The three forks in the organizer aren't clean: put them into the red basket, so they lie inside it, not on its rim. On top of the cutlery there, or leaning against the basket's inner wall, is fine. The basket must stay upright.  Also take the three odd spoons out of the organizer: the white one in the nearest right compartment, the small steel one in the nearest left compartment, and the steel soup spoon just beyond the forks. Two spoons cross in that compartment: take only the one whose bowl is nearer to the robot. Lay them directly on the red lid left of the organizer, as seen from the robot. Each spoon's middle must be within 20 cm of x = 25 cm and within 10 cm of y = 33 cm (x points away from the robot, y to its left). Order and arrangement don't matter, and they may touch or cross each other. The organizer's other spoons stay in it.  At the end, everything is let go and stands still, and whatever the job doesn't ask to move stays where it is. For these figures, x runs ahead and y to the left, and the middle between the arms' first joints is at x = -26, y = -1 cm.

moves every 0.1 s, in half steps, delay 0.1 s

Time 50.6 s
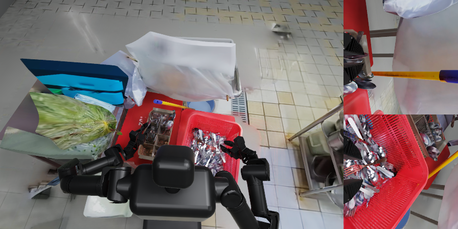C561 R584786356455567559579500561031e603755238 L457785393542518589590505456012e375735290

L395552521511488513490e503516482
L404566501507486516490e504518478
L407572488503484518490
L422582477501484520490
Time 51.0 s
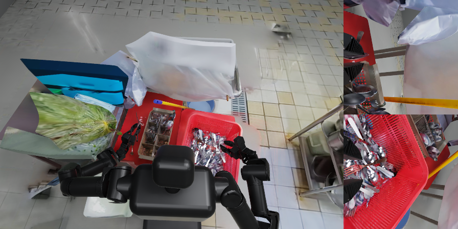C561 R584786356455567559579500561031e603755238 L439795395534516593592516464012e376737287

L430590475502482522490
L451598491499488514490
L470602508498494506490
L484602529
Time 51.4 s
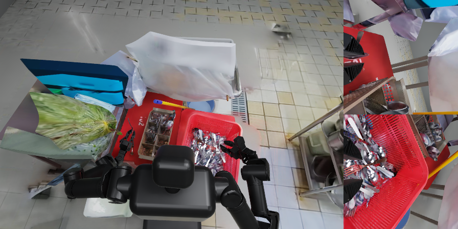C561 R584786356455567559579500561031e603755238 L427816392523519596592528473012e382747285

L493602545e581602510
L494578534e573580509
L487554521
L489542511
